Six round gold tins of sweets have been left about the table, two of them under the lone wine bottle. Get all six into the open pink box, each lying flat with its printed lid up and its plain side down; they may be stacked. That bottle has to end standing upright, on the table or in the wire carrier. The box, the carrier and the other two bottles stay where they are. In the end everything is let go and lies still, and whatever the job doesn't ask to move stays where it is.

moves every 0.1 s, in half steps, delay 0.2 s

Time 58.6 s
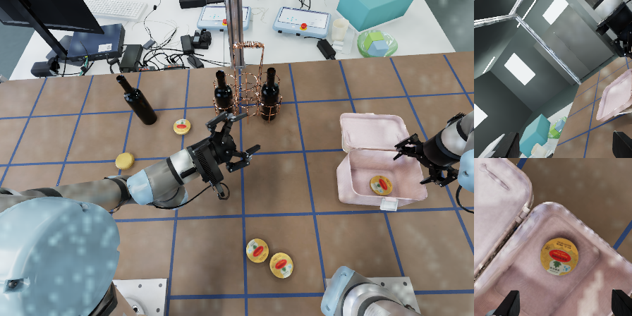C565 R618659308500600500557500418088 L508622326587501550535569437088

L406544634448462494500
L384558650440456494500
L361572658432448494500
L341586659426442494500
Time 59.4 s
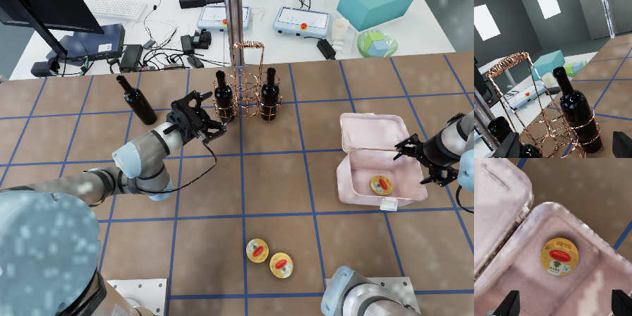C565 R618659308500600500557500418088 L482636358565527570562534429088

L318604571432440494500
L294620559424434496500
L272630539418428496500
L320602523436444498500
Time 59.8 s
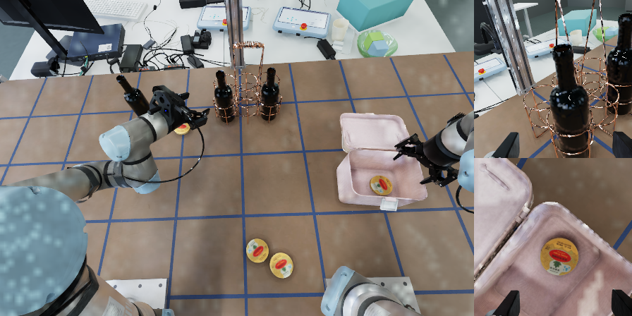C565 R618659308500600500557500418088 L461649370549547573579512440088

L316602501434442498500
L312600479432440498500
L300604457426436500500
L292602435424432500500
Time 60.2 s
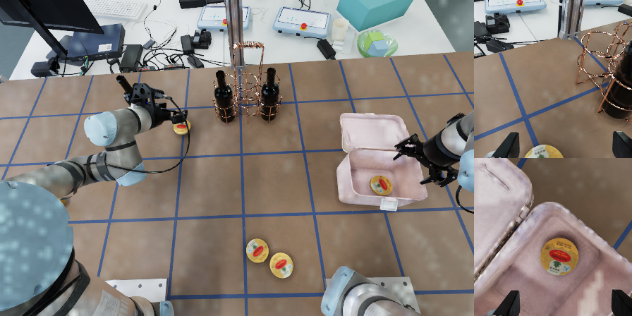C565 R618659308500600500557500418088 L437664374531568566592496461088

L294596413422432502500
L306584395424434504500
L320570383428438506500
L338556377432444506500
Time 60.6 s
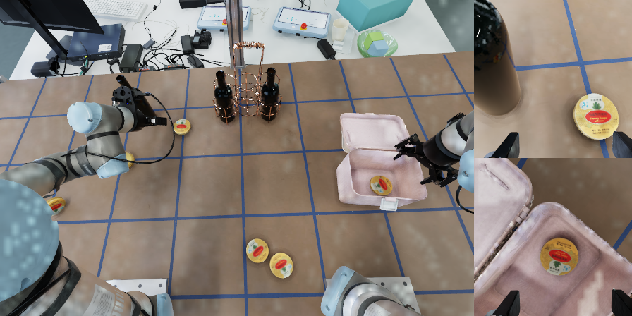C565 R618659308500600500557500418088 L413677368515587548599488491088

L358542376438450506500
L376530382444456506500
L396520390452462506500
L416512404460468504500
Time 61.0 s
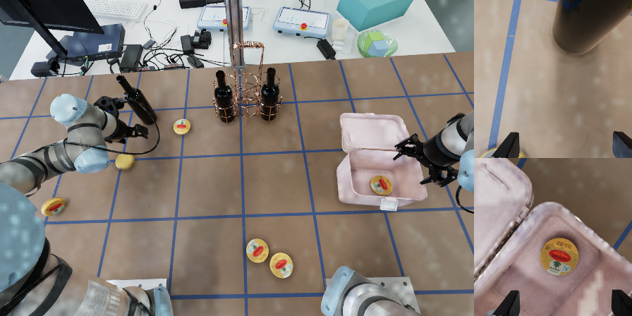C565 R618659308500600500557500418088 L393685353505597523598491518088

L434506422468476504500
L454500444476482502500
L470498464486490502500
L482496480492494502500
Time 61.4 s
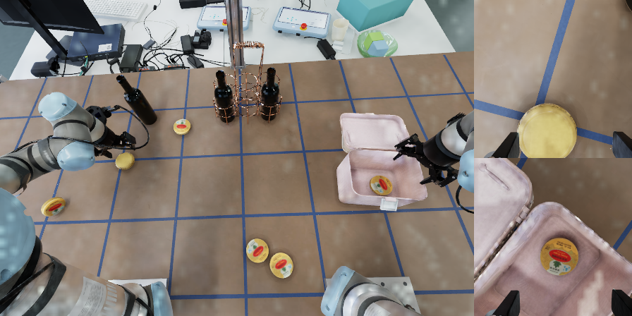C565 R618659308500600500557500418088 L382687341501600505595497532088

L490496492
L494496498
L496496500
L498496500
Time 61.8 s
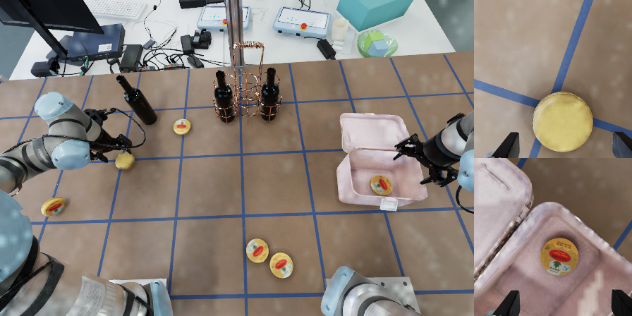C565 R618659308500600500557500418088 L380687338500600500593500536088

L498496500
hold
hold
hold
hold
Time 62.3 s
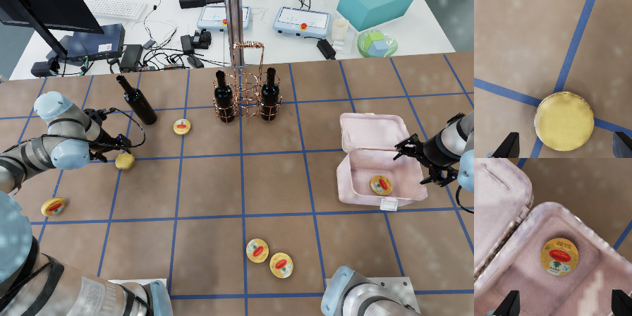C565 R618659308500600500557500418088 L379687338500600500593500536088

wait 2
L502514500
L502526500
L502538500
L504546498
L504548498
L504546496
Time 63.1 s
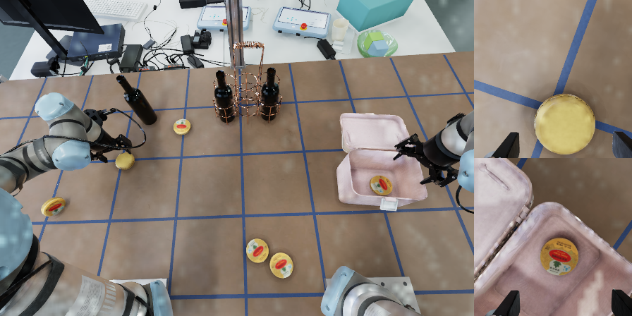C565 R618659308500600500557500418088 L379688338500600500593500536088

L504544496
L504542496
L504538498
L504532498
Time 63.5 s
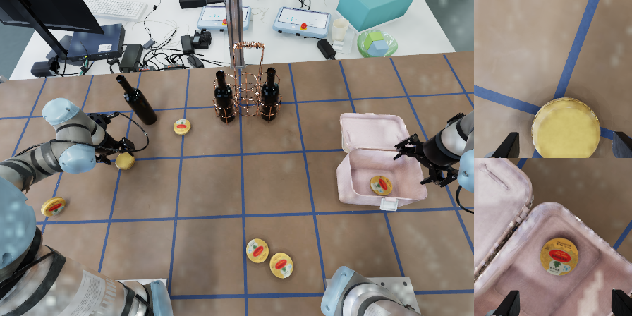C565 R618659308500600500557500418088 L379693338500600500593500536088

L504528498
L502522498500500500460
L502516498500500500460
L502510498500500500460
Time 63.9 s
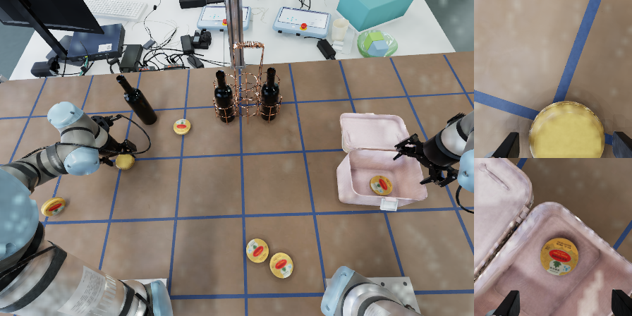C565 R618659308500600500557500418088 L379697338500600500593500536088

L502508498
L502506498498500498460
L502506496498500498460
L502506496498500498460
